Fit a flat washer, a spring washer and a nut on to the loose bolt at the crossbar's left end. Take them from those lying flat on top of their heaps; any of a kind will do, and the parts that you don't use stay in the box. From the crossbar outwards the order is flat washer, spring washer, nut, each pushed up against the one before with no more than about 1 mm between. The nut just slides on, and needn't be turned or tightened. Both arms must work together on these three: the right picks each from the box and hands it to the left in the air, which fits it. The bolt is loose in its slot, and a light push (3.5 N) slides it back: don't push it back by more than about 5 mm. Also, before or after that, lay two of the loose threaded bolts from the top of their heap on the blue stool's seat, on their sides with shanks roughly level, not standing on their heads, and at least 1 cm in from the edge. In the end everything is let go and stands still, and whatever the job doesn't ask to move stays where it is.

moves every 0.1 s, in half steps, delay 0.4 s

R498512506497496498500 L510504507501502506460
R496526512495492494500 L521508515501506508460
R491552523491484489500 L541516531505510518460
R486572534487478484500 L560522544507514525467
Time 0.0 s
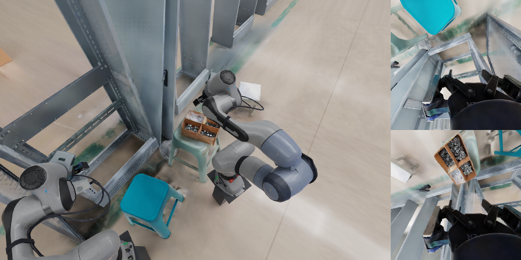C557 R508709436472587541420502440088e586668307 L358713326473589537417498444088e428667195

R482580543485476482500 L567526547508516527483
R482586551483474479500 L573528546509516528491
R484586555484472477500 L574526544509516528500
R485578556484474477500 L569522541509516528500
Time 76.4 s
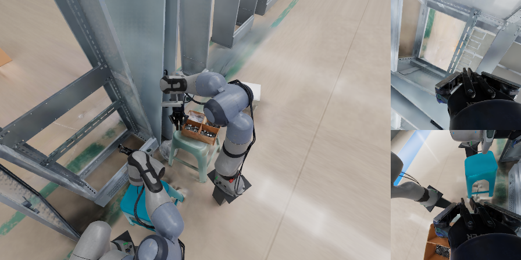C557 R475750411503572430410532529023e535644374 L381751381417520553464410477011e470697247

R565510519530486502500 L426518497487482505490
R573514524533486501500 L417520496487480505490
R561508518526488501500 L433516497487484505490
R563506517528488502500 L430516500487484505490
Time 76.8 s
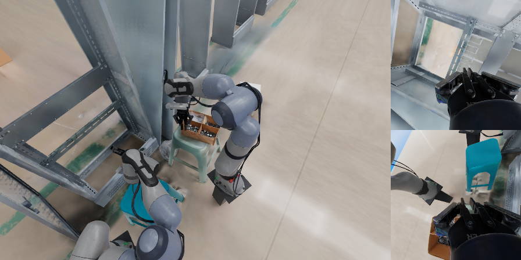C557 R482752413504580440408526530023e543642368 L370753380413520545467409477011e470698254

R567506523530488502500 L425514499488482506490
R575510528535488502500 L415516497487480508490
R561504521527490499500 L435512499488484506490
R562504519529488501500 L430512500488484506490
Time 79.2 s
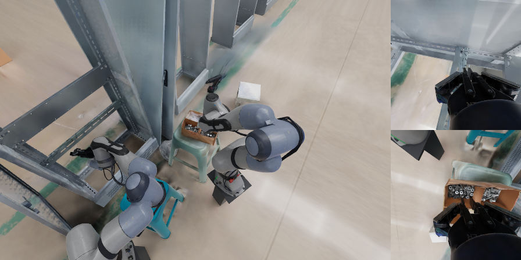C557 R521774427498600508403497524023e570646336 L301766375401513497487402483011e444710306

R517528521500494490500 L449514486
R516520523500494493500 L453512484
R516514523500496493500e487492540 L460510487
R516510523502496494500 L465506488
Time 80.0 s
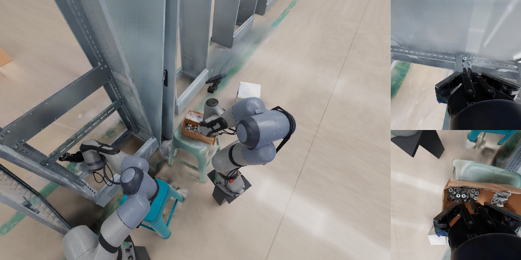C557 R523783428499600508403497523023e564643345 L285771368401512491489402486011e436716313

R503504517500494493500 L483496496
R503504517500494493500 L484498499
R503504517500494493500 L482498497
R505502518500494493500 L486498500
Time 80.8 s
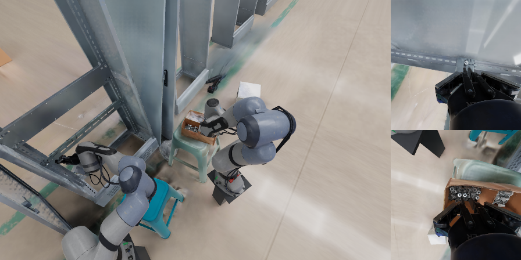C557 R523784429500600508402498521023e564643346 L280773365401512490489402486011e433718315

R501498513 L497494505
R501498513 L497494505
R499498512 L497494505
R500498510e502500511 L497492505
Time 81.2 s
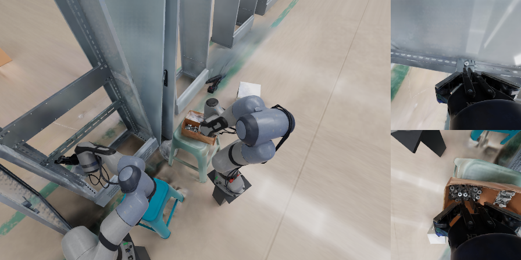C557 R523784429501600508402499521023e564643347 L279773364401513490489402486011e432718315

R500498510e503500509 L498494503
R500498510 L498494503
R500496510 L499496502
R502496511
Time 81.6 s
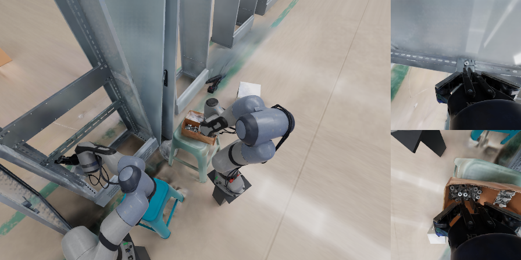C557 R523784430501600508402499521023e564643347 L279773365401512491490402486011e432718315

R502496511
R502496511
R502496511
R502496511
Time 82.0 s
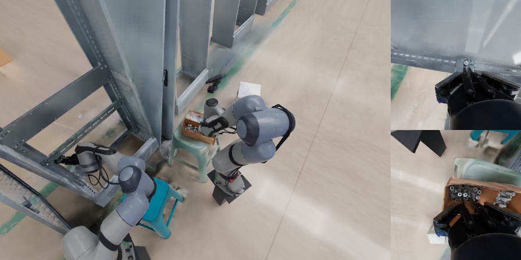C557 R523784430501600508402499521023e564643348 L279772365401511492490401486011e432719315

R501498508
R502500504
hold
hold
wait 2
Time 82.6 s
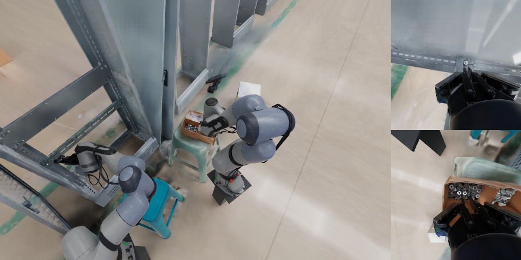C557 R523784431501600509402499522023e564643348 L279772365401511492490401486011e432719315

hold
hold
hold
hold
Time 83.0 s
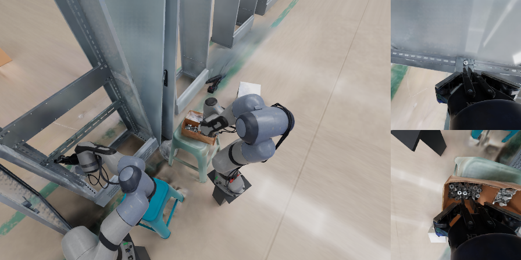C557 R523784431502600508402500522023e564642349 L279772365401511492490401486011e432719315

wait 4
R500504503 L496500495
R500508503 L494502491
R502514504 L487502481
R501520506 L481502472
R500524507 L476502464e489500505
R499526509 L474502460e489498505
R500520507 L484502467
R500518507 L487502469
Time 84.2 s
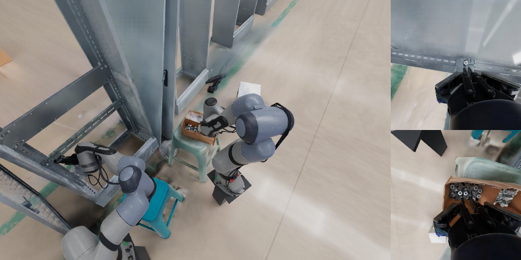C557 R524785431503600508402501522023e563642350 L278772365401511492490401486011e432719315

R500514507 L491500472
R498512506 L493500475
R498512506 L493500475
R498512506 L490500476e496490502
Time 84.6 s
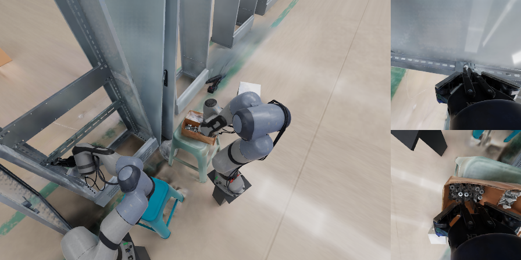C557 R524788431503600507402501522023e561642353 L274773361401510492491401486011e430720316

R498512506 L489500478e492488504
R500512507 L489500480
R500512507 L491502484
R500512507 L495502489
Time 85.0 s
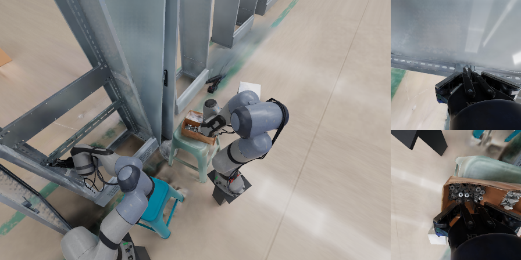C557 R524789431503600507402501522023e560641355 L273773359401510492491401487011e430720317

R498510506 L499502492
R498510506e500500517 L500502493
R499508504e502500514 L500502493
R498506503 L500502493e493478503
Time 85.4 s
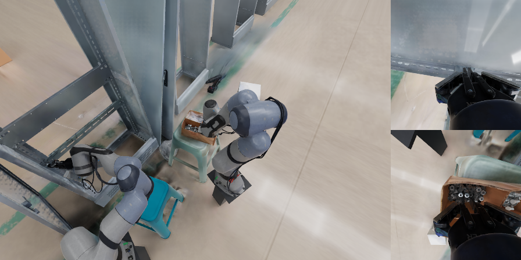C557 R524790431503600507402501522023e559641357 L271773358401510492491401487011e429720317

R495504504 L500500493e493478503
R495502504 L500502493
R495502504 L502502494501496496490
R497502505 L502502497502496494490
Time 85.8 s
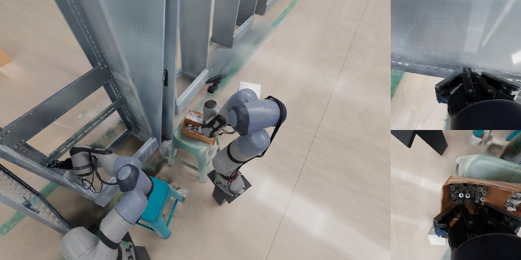C557 R524791431503600507402502522023e559641358 L271773358401510492492401487011e429720317

R497502505 L502502497502496494490
R498502503 L504502498502496494490
R496502502 L504502498501496496490
R496502502 L504502498
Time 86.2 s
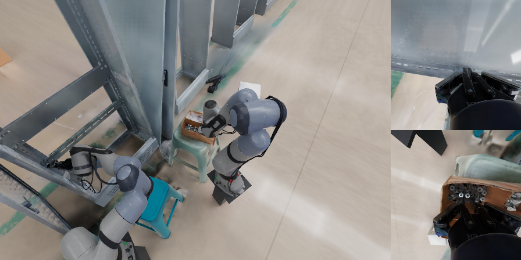C557 R524791432503600507402502522023e559641358 L271773357401509493492401487011e428720317

R496502502 L504502498
R496502502 L504502498
R496502502 L504502498
R497504500 L502502497
R498504499 L502502497
R500504497 L502504497
L502504497
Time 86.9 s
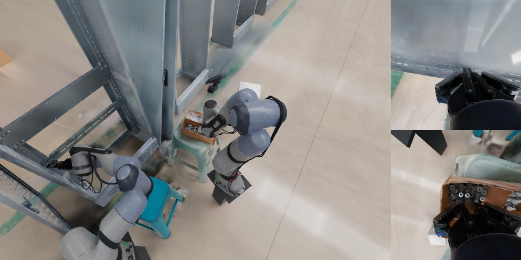C557 R524791432503600508402501522023e559641359 L271773357401510492491401486011e428719317

L502504497
L501504498
hold
hold
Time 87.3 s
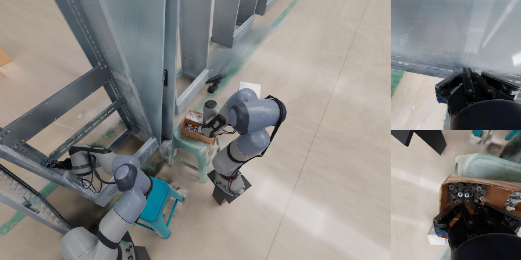C557 R524791432503600508402501522023e558641359 L271772357401511492490402485011e428717317

hold
hold
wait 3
R501500496 L498500503
R499498494
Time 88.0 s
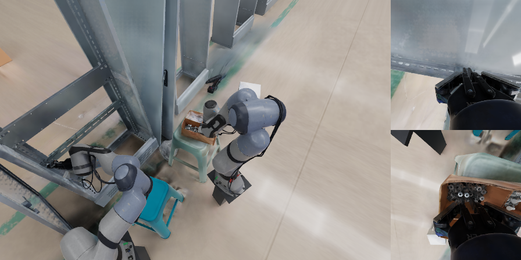C557 R524791432502600508402501522023e558641359 L271773357401511491490401486011e428717317

R499498494
R499498492
R497496491
R497496491
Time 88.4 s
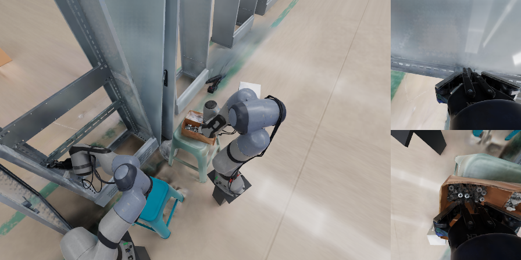C557 R524792432502600508402501522023e558641359 L271773357401511491490401487011e428717317

R496496488 Le494488501
R496496485 Le494486501
R495496482
R495496482
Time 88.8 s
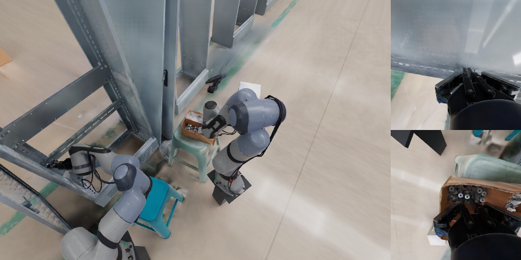C557 R524792431503600508402501522023e558641359 L271773357401511491490401487011e427716318

R495496479
R495496479
R494496477
R494496477e523502482
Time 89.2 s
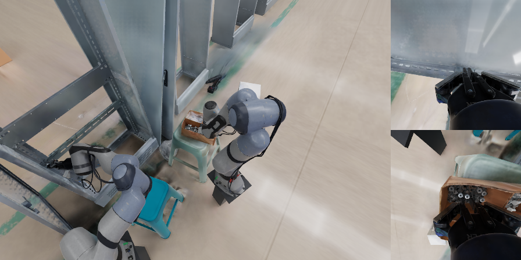C557 R524792431503600508402501522023e558641359 L271773357401511490490401488011e427715318

R496496478e523502482
R496496478
R496496478
R496496478
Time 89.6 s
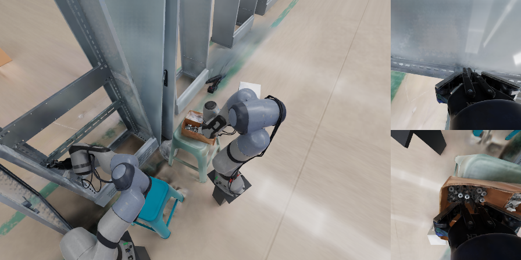C557 R524792431503600509402501522023e558641359 L271773357401511491490401487011e426715318

R496496478
R496496478
R496496478
R496496478 L497498500
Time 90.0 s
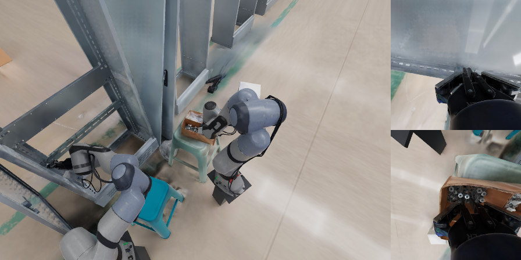C557 R524792431503600509402501522023e559641359 L271773357401511491490401486011e426715318

R496496478 L496498502
R496496478 L496498502
R496496478 L497498500
R496496478
R496496478
R496496478
R496496478
R496496478
R496496478
R496496478 L496498502
R496496478 L496498502
R496496478 L498498503
R496496478 L498498503
R496496478 L498498503
R496496478 L498498503
R496496478
R496496478
R496496478
R496496478
R496496478
R496496478 L499500502
R496496478
R496496478
R496496478
R496496478
R496496478
R496496478
R496496478
R496496478
R496496478 L499500502
R496496478 L496500502
R496496478
R496496478
R496496478
R496496478
R496496478
R496496478
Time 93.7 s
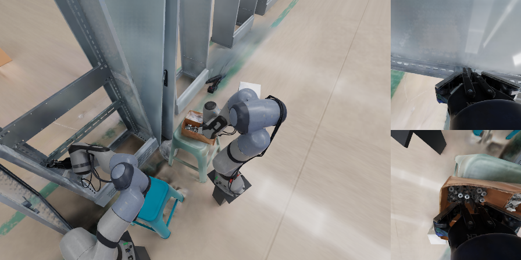C557 R524792431503600509402501522023e559641359 L270773358401511491490402486011e425715318

R496496478
R496496478
R496496478
R496496478
R496496478
R496496478
R496496478
R496496478
R496496478
R496496478
R496496478
R496496478
R496496478 L499500502
R496496478
R496496478
R496496478
R496496478
R496496478
R496496478
R496496478
R496496478
R496496478
R496496478 L498500503
R496496478
R496496478
R496496478
R496496478
R496496478
R496496478
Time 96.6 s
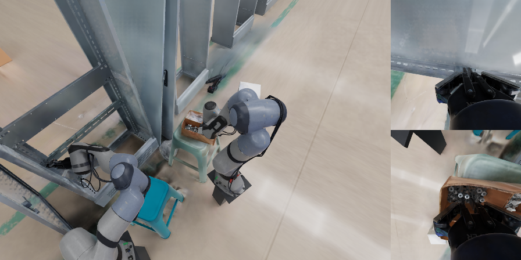C557 R524792431503600509402501522023e559641359 L269773358401511491490401487011e425715319

R496496478
R496496478
R496496478
R496496478498498503477 L499500502
R496496478498498503477 L496500502
R496496478499498502477 L496500502
R498494479499500502490e519502479 L496500502
R498494479499500502490
R498494479499500502490
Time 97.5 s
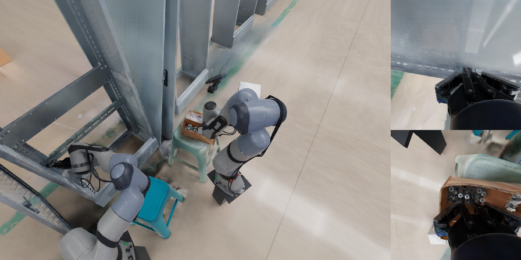C557 R523792431503600509402501522010e559641359 L269773358401511491490401487011e425715319

R498494479
R498494479
R498494479
R498494479
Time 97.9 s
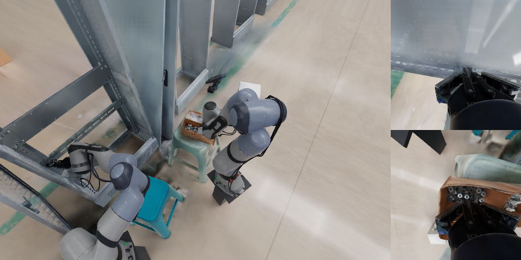C557 R523792431503600509402501522010e559642359 L269773359401511491490401487011e424715319

R498494479
R499494484
R501494491
R501494498
R503494502
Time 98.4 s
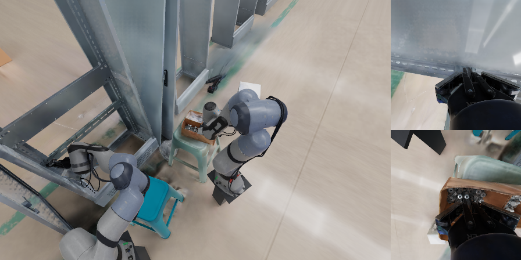C557 R523792429502600509402500522010e560642358 L269773359401511491490401487011e424715319

R502494504
R502492504498500499514 L499500502
R502492504498500499513 L496500502
R504492505498500499513
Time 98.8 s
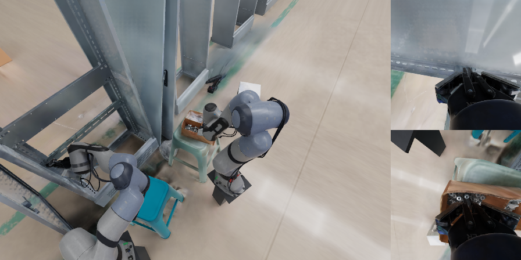C557 R523792428501600509402500521010e561642357 L269773359401511491490401486011e424715319

R503492507500500500505
R501490508
R501490508
R501490508
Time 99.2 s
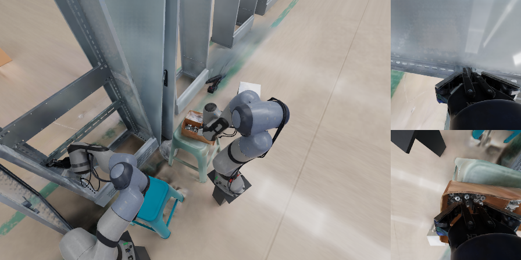C557 R523792427502600508402500521023e561642357 L268773359401511491490401486011e424715319

R501490508
R501490508
R501490508
R500492507
R500494507
R500496507
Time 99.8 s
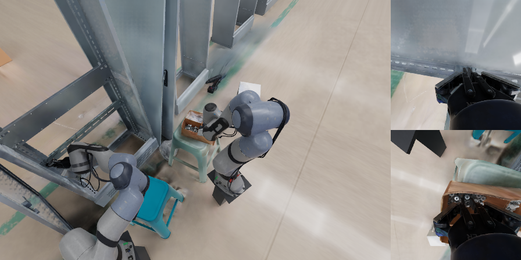C557 R523792427502600508402500522023e562642356 L268773359401511491490401486011e424715319

R501500506
R501500506
R501500506
R501500506
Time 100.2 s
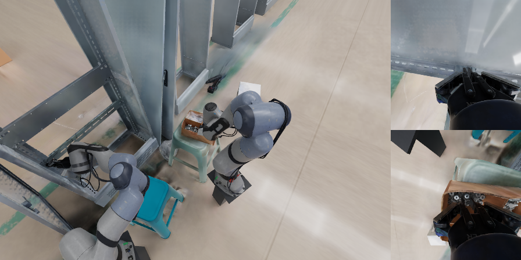C557 R523791428502600509402500522023e562642356 L268773359401511491490401486011e424715319

R501500506
R501500506
R501500506
R501500506
R501500506
R501500506
R499500504
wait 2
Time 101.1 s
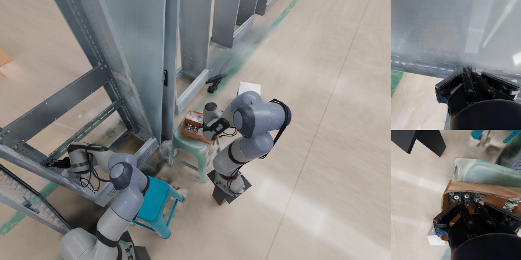C557 R523791428502600509402500521023e563642355 L268773359401511491490401486011e424715319

R500494500 L501500498500500500515
R501484498 L501500498500500500515
R500476497 L501500498500500500515
R497472498 L501500498500500500507
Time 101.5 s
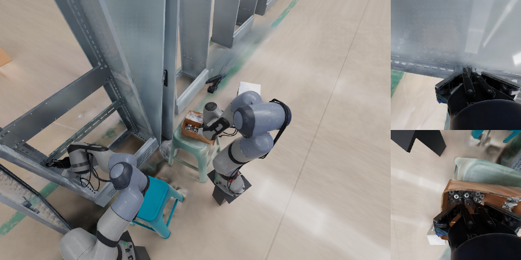C557 R523790428501600509402500521023e563642355 L268773359401511491490401486011e424715319

R493470495
R492472494
R490474493
R490476493
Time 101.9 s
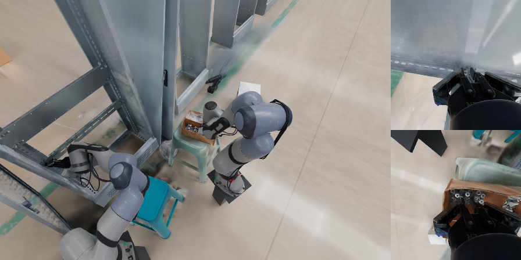C557 R524789429503600508402501521023e564642353 L268773359401511491490401486026e424715319

R489482492
R490486493 Le497488500
R490492493e517506490 Le497488500
R491496491
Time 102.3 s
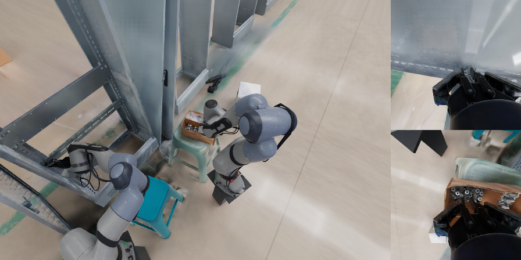C557 R524785429502600508402501521023e568643349 L268773359401511491490401486026e424715319

R493498493
R493498495
R495498497
R495498497
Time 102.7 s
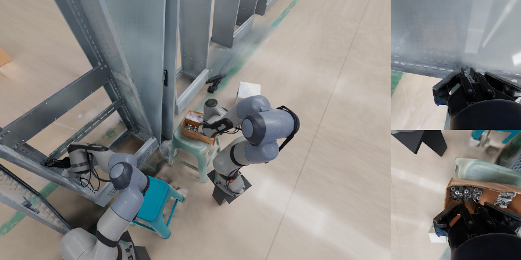C557 R524784428502600508402500521023e569644348 L268773359401511491491401487026e424715319

R495498497
R495498497
R497498498
R498498496
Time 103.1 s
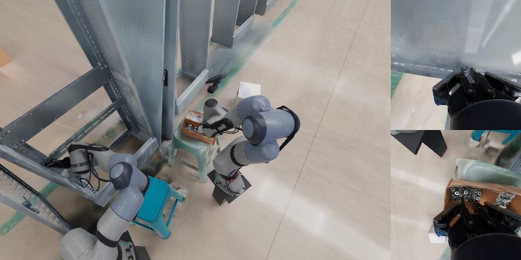C557 R523784428502600508402500521023e570644348 L268773359401510491491401488026e424715319

hold
hold
hold
hold
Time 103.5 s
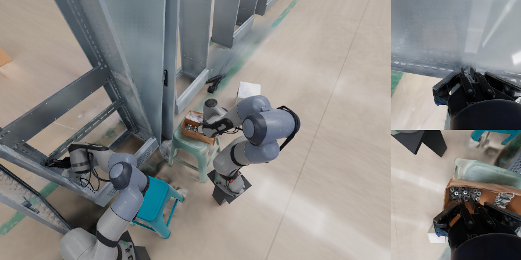C557 R523784428502600508402500520023e570644348 L268773359401511491491401487026e423714319

hold
hold
hold
hold
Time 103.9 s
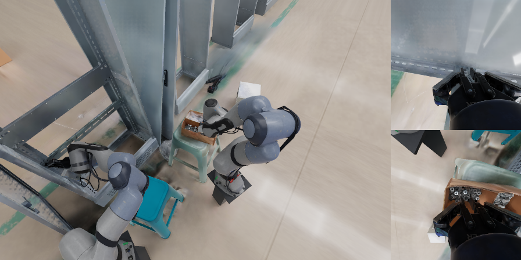C557 R523783428502600508402500521023e570644348 L268773359401511491490401486026e423713319

hold
hold
hold
hold
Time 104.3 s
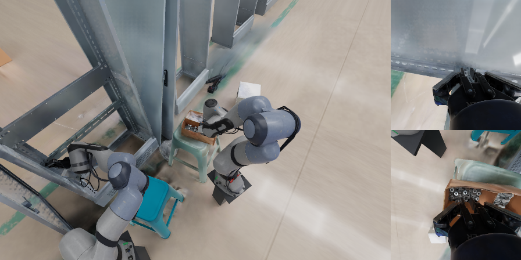C557 R523784428501600508402500522023e571644347 L268773359401511491490401486026e423713319

hold
hold
hold
hold
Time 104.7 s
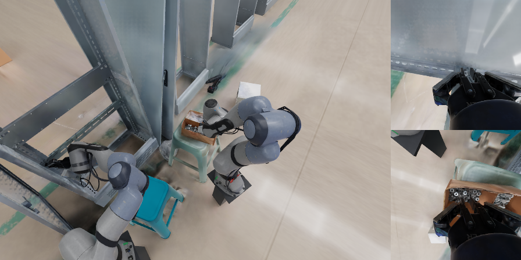C557 R523784427502600508402500522023e571644347 L268773359401511491490401486026e423713319

R500478493493510503500
R497456483488518504500
R494466484484522506500
R487478491486520510500
R485498494487516508500
R488512496488514506500
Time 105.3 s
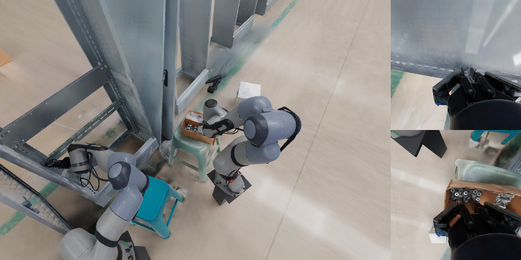C557 R524783426503600506403502524023e572645346 L268773359401511491490401486026e423713319

R488518496488512504500
R490524498486512502500
R491526499486512502500
R493524503488510499500
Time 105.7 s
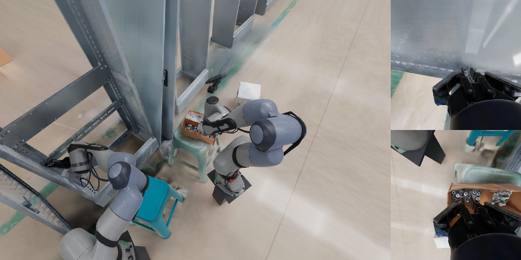C557 R523780425500600502405499532023e576646343 L268773359401511491490401486026e423713319

R495520507491506499500
R495516511494506498500
R494514513494504498500
R494514513496504499500
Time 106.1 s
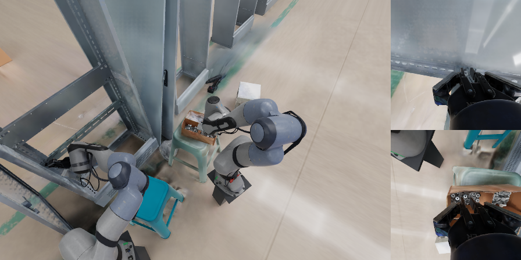C557 R523781423498600499407498536023e577646344 L268773359401511491490401486026e423714319

R494514513496504499500
R494514513496504499500
R494514513496504499500
R494514513496504499500
R495514514496504499500
R496514512494502498500
R501514508493500495500
R503512507495500497500
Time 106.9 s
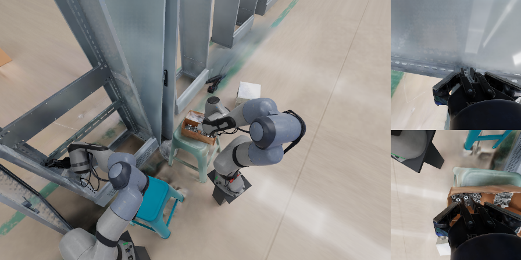C557 R522782423497600498407498537023e576646345 L268773359401511491490401487026e423714319

R505512503495500497500
R505510503
R504510501
R504510501
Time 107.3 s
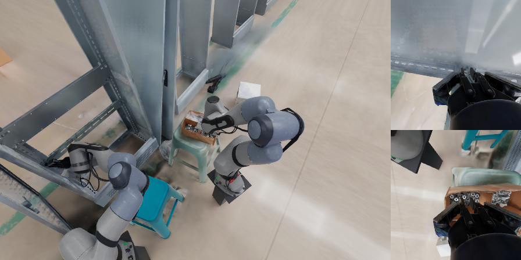C557 R521782424497600498408498538023e575645347 L268773359401511491490401487026e423714319

R504510501
R504510501
R504510501
R505510503
R505508503
R502504504
hold
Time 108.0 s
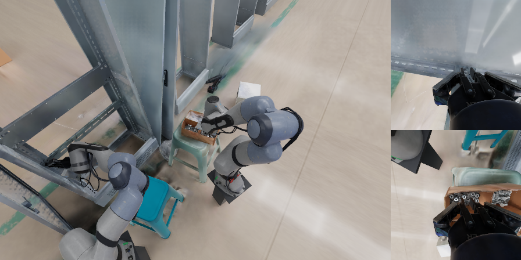C557 R522783424497600497408498539023e574645348 L268773359401511491490401487026e423714319

hold
hold
hold
hold
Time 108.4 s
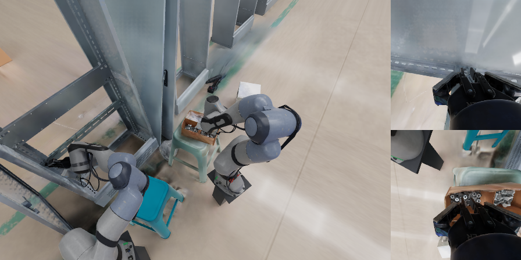C557 R522784424498600496408500539023e572644349 L268773359401511491490401487026e423714319

hold
hold
hold
hold
